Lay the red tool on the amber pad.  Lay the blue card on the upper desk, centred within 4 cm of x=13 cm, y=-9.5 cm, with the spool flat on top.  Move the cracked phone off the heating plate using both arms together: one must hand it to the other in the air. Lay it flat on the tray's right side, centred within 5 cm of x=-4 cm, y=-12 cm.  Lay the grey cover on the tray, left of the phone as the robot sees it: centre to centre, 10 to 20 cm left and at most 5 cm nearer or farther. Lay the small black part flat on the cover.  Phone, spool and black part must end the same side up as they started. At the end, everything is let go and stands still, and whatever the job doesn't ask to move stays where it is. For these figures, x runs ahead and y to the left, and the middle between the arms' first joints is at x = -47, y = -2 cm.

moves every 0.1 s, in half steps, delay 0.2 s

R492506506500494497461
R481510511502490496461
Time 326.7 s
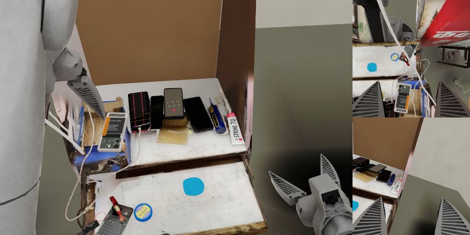C546 R570664365493536593594471518119e619614214 L439627370503600498401503489119e477527311

R465516526506478491480
R449524535509470488505e516534535
R445526540509466486500e516540543
R445526543509466486500
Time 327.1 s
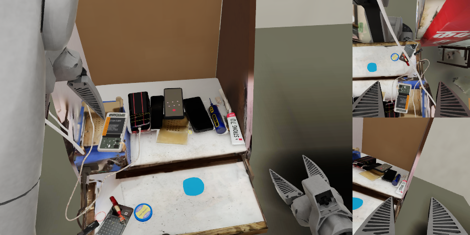C546 R565668368484535592590467528078e622616218 L439627370503600498401503489119e477527311

R463512530508478491500
R461514528507476490500
R449522532507468485500
R443524537507462482500e528520576
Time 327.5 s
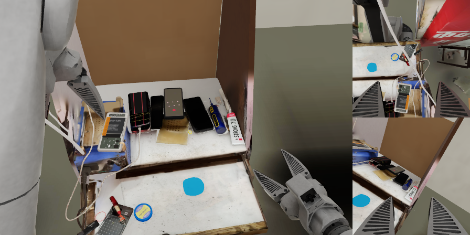C546 R555674374467533589579458545079e626622229 L439627370503600498401503489119e477527311

R443522537508462484500e528518581
R446518537508464484500
R446518537509462481500
R450516534509462481500
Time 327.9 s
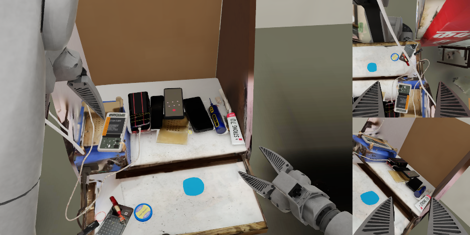C546 R545680379451534580563450560079e631624241 L439627370503600498401503489119e477527311

R454512532507462480500e510510582
R457510529509464478500e504514574
R462500536510466480500
R463498534509464478500
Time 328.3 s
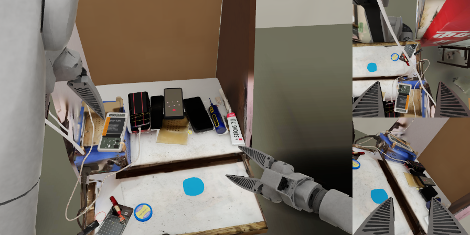C546 R534687384435541564535441573079e635625260 L439627370503600498401503489119e477527311

R466496535509464478500e489530570
R471484541512466479500e473558555
R467482539511468482500
R469484533510468480500
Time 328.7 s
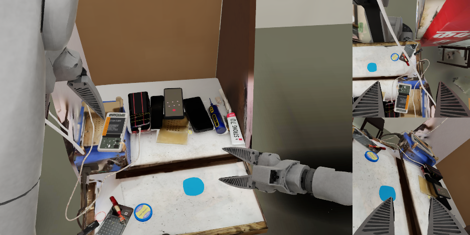C546 R527692386428551547505436577079e634629274 L439627370503600498401503489119e477527311

R471482531512468479500
R471484529510468480500e459544570
R471486524510468480500e454540573
R471488519507468480500
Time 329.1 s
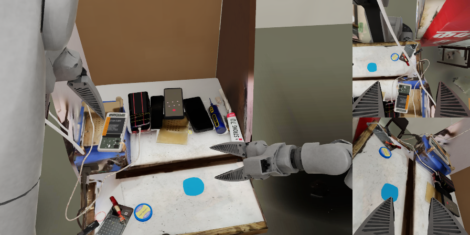C546 R522694388427561532477435572079e627638287 L439627370503600498401503489119e477527311

R475488516509466478500
R476486518509468478500
R476486515509468478500
R478486514508468477500
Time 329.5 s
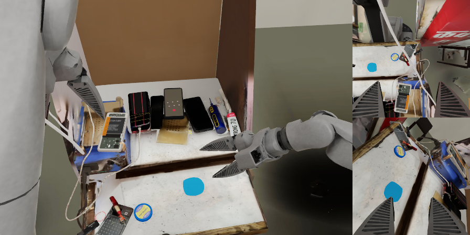C546 R517695388432571517451439562079e619642301 L439627370503600498401503489119e477527311

R479488513509468476500
R478486511509468476500e466468579
R480486507508468477500e470458577
R489476515509470476500
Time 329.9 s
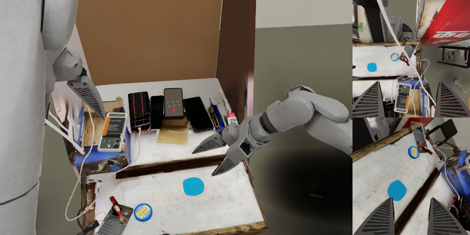C546 R514697387443582504429448547079e610641315 L439627370503600498401503489119e477527311

R485478511509470476500
R485486506509470476500
R484488505509470476500e468434568
R489484508510470473500e472416570
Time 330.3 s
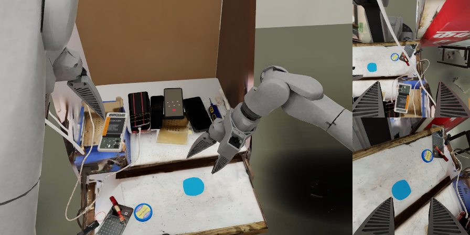C546 R512696387456590498414459530079e603635327 L439627370503600498401503489119e477527311

R487470517511470475500
R485468516511472475500
R486474508511472475500
R486474508513472473500
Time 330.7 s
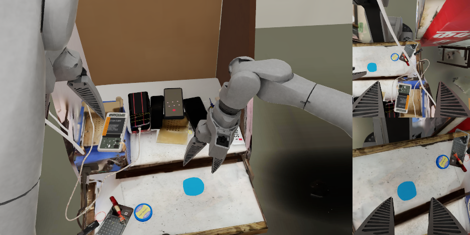C546 R511697385476597494403477510079e597622339 L439627370503600498401503489119e477527311

R486478505511472472500e440414544
R486500505509476478500
R484522509509480486500
R494548502504490492500
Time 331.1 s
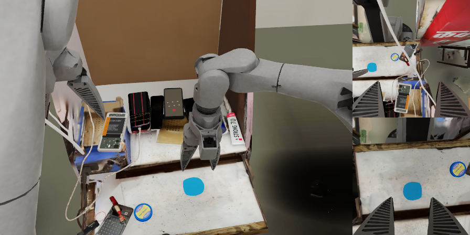C546 R510696384496600497401496491079e587609347 L439627370503600498401503489119e477527311

R495552496e482492506
R499548496e489482505
R494522509
R495518506502500499500
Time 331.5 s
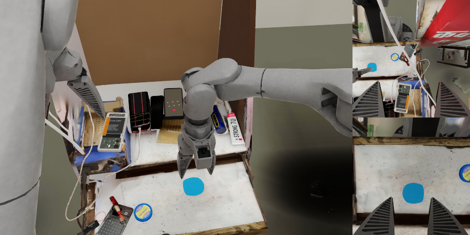C546 R510707384501600499401501484079e581607349 L439627370503600498401503489119e477527311

R500518503
R499520498e492476506
R500518500e493468508
R494500512
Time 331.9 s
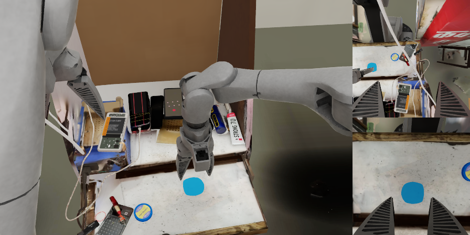C546 R510712383502600498401502484079e579606350 L439627370503600498401503489119e477527311

R494502509
R498508504
R498512501e495486504
R502514499e495484504
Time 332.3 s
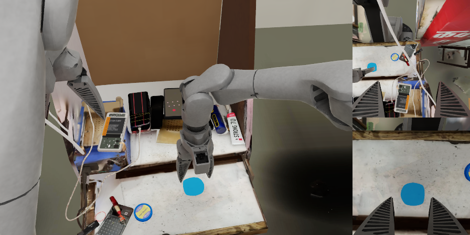C546 R509712385502600500401502484079e578603350 L439627370503600498401503489119e477527311

R495500506
R496496505
hold
hold
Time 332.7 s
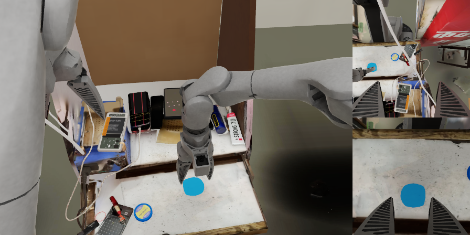C546 R509714385502600500401502484079e577602351 L439627370503600498401503489119e477527311

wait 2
R497518500
R497534500
R500542500
R500536500
R500524497
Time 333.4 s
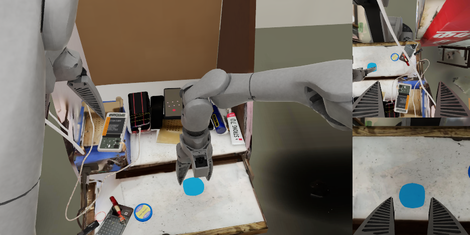C546 R509718386501600500401501484079e577603350 L439627370503600498401503489119e477527311

R500518497
R502518499
R503518498
R503518498
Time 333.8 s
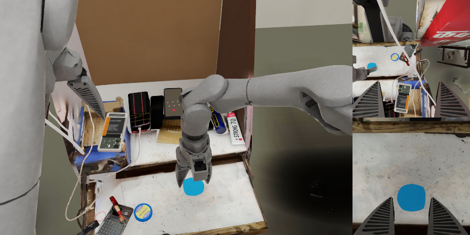C546 R508721386501600500401501485079e575606350 L439627370503600498401503489119e477527311

R502516499
R502514499
R503512498
R503512498
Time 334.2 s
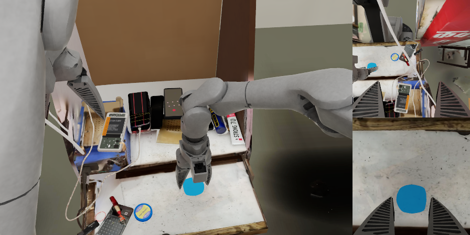C546 R508723386501600500401501485079e575607350 L439627370503600498401503489119e477527311

R502512496
R502510496
R503508498
R503506498
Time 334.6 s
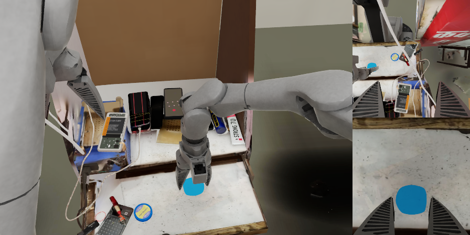C546 R508725386501600500401501485079e574608350 L439627370503600498401503489119e477527311

R503506498
R502506496
R504506495
R502504496
R502504496
R502504496
R502504496
R502504496
R502504496
R502504496
R502504496
R502504496
R502502496
R502500496
R502502496500500500495
R502502496500500500495
R503502498500498500495
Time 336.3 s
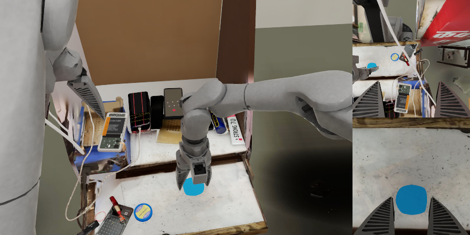C546 R508725386501600500401501485078e574608350 L439627370503600498401503489119e477527311

R503504498500498500495
R503504498500500500495
R503502498500500500495
R502502499500500500495
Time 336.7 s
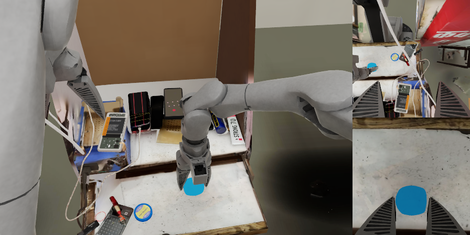C546 R508725385501600500401501484070e575608350 L439627370503600498401503489119e477527311

R503498500500500500495
R503498500500500500495
R501496502500500500495
R501498502500500500495
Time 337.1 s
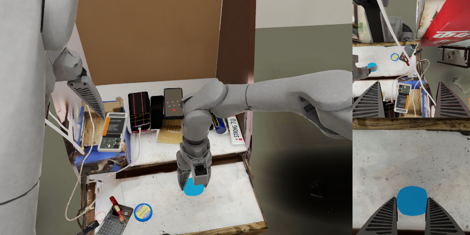C546 R508725385501600500401501484065e575608350 L439627370503600498401503489119e477527311

R501498502500500500495
R501498502500500500508
hold
R501494502
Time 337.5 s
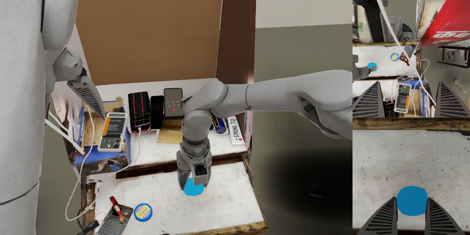C546 R508725385501600500401501484064e575608350 L439627370503600498401503489119e477527311

R501488502
R500468500
R499452498
R498436501
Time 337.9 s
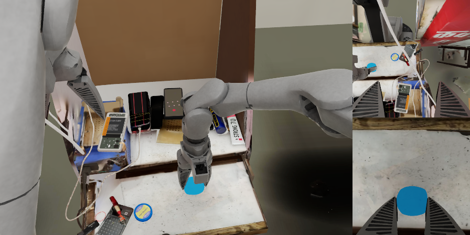C546 R509722385501600500401501484064e576606350 L439627370503600498401503489119e477527311

R500426503
R498438504
R498456504e501458504
R500478500e497470502
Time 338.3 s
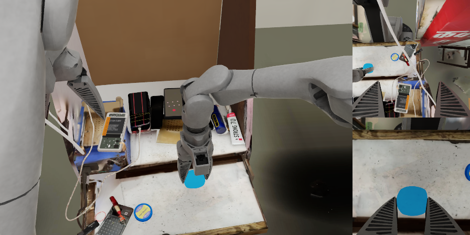C546 R509711385501600500401501484064e578600351 L439627370503600498401503489119e477527311

R495488504
R496496498
hold
hold
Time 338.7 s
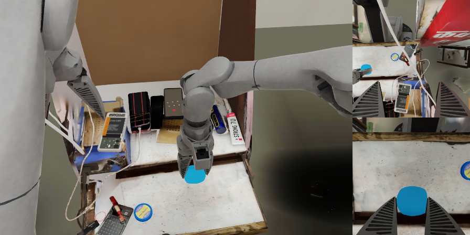C546 R509707386501600500401501484064e579596351 L439627370503600498401503489119e477527311

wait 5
R502502509500506500500
R503502515500512500500
R510502527500522500500
R515504534500530500500
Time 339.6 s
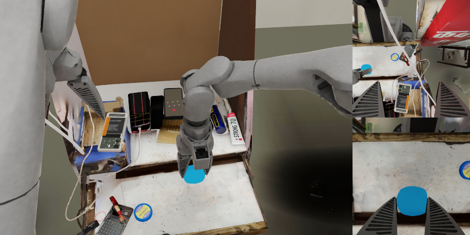C546 R509707386501600500401501486064e579595351 L439627370503600498401503489119e477527311

R518506541502534499500e500496500
R518506541500536500500e498494501
R514498549503536500500
R515498551503538500500
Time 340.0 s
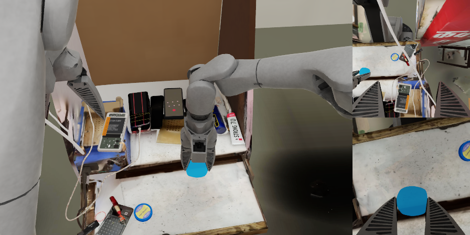C546 R512708393501600499401501511064e579596351 L439627370503600498401503489119e477527311

R519502546502538499500
R516504543500536500500
R515506541501536502500
R515506541501538502500
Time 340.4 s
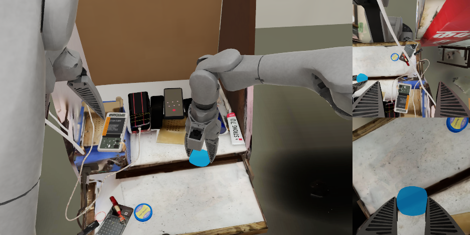C546 R515707403500600501407500536064e578597351 L439627370503600498401503489119e477527311

R517506540500538500500e484506502
R516506538500534500500e480504503
R507500530502520499500
R505500524501516502500
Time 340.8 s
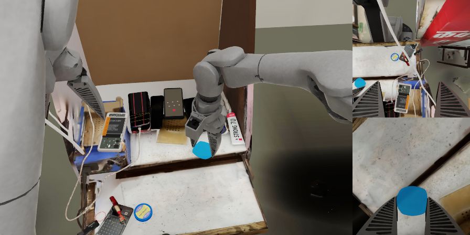C546 R517708410500600501418499557064e576599351 L439627370503600498401503489119e477527311

R509506518500518500500
R509508518500518500500
R503506510500512500500
R501510504498508501500
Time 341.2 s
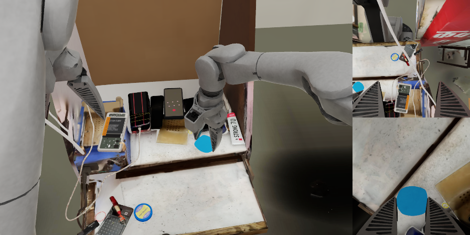C546 R519708417500600503427498568064e574600351 L439627370503600498401503489119e477527311

R501512502497506500500
R502514499497506500500e486498501
R496514498e488494501
R495500506
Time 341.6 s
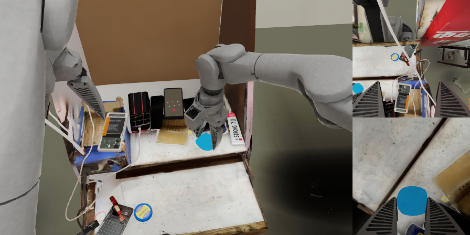C546 R520710417500600501431499572064e572601351 L439627370503600498401503489119e477527311

R495502504
R497508500
R497508500
R499508496
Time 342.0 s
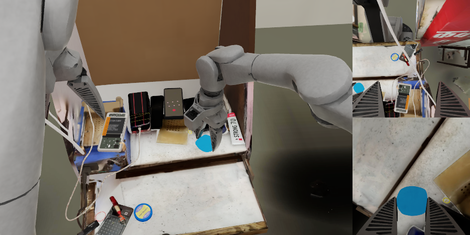C546 R520710419500600502431498573064e571601351 L439627370503600498401503489119e477527311

R499506496
R501506494
R501506494
R499506496
R500504497
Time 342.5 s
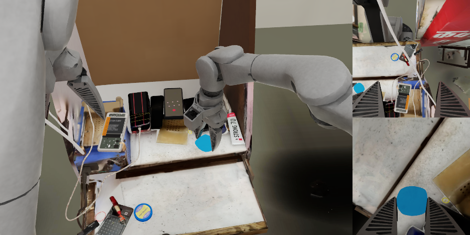C546 R520711419500600502431498572064e570601351 L439627370503600498401503489119e477527311

hold
hold
hold
R500500500500502500514
R500500500500502500512
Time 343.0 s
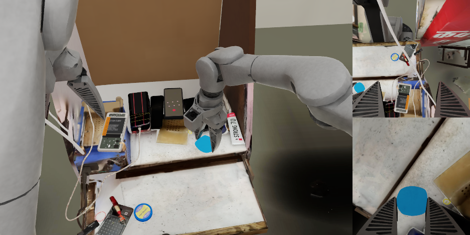C546 R520711418499600502431498572064e570602351 L439627370503600498401503489119e477527311

R500500500500502500507
hold
hold
hold
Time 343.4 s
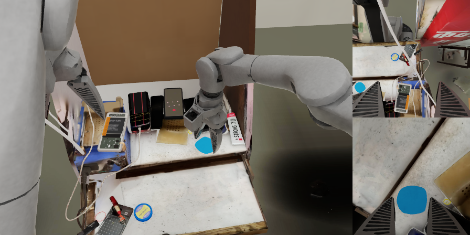C546 R520711418500600502431498572075e570602351 L439627370503600498401503489119e477527311

R499490498
R498482497
R488470491503492500500
R481464484503484500500
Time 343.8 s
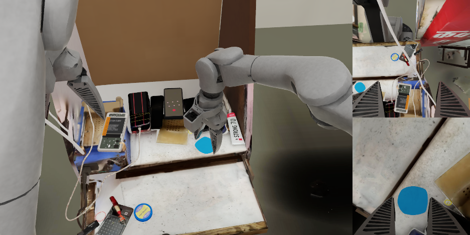C546 R520711417500600501431499573075e571601351 L439627370503600498401503489119e477527311

R473474477504472499500
R469486471504464499500
R463492463504460499500
R462494461504458499500
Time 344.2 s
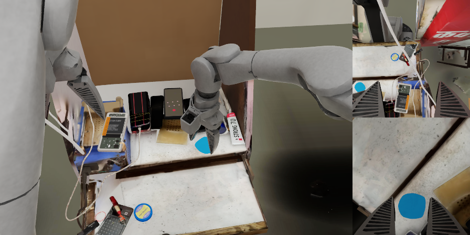C546 R515707413499600503422498562075e573595352 L439627370503600498401503489119e477527311

R460494460504458499500
R460496460504458499500
R460496460503458500500
R461496457503458500500
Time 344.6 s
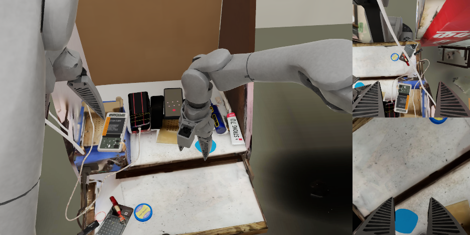C546 R507707403499600505406497535075e573591352 L439627370503600498401503489119e477527311

R461496457504458499500
R461496457504458499500
R461498457504458499495
R461500457503458498495
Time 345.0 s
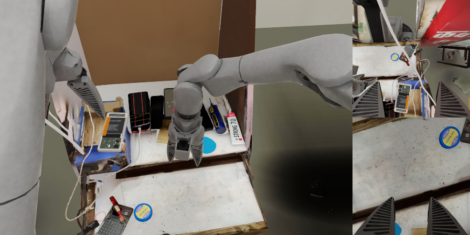C546 R500707396497600507401496510075e571588352 L439627370503600498401503489119e477527311

R460502455503458498500
R460504455503458500500
R458504454503458500500
R460506455504458499500
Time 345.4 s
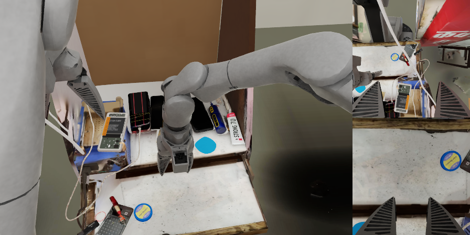C546 R491708386495600508403497478070e566587352 L439627370503600498401503489119e477527311

R458506454504458499500e474510499
R460506452502458499500e476512498
R464512447500460497500
R462512451502460499500
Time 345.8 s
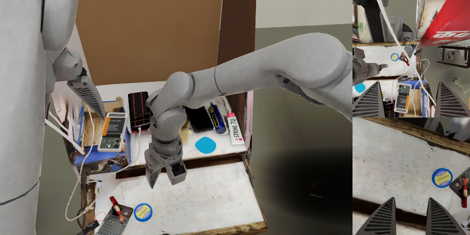C546 R483709378493599509413498451070e561587352 L439627370503600498401503489119e477527311

R461510454503460500500
R470510455502464499500
R478506464500474497500
R481506471500478500500
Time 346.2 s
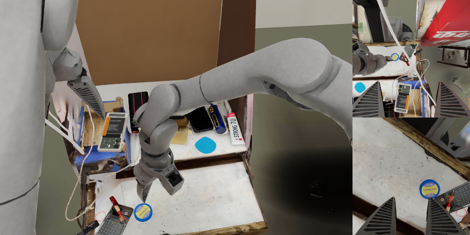C546 R476711370491599509429500430070e555588351 L439627370503600498401503489119e477527311

R482504479500480500500e488514497
R486504478500484497500
R491506482500488497500
R493504488502488499500
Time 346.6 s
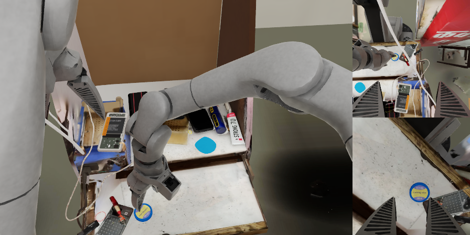C546 R472712365490599508439500421070e552589350 L439627370503600498401503489119e477527311

R494502492500492500500
R495502489500492500500
R496502491500492500500
R496502488500492500500e497514500
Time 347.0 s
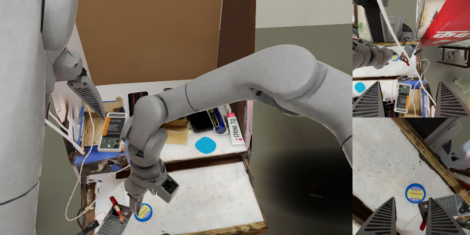C546 R470712364489599509443501418070e550590350 L439627370503600498401503489119e477527311

R496502488500492500500e497516500
R501506492
R503504498
hold
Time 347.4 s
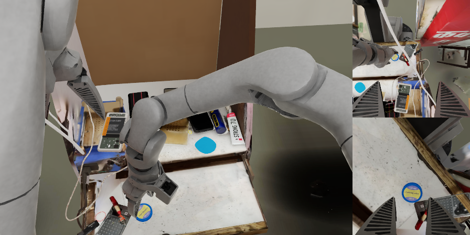C546 R469713362488599509447501416070e550592350 L439627370503600498401503489119e477527311

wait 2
R500510500
R499518498
R499536498499498498500
R500548500
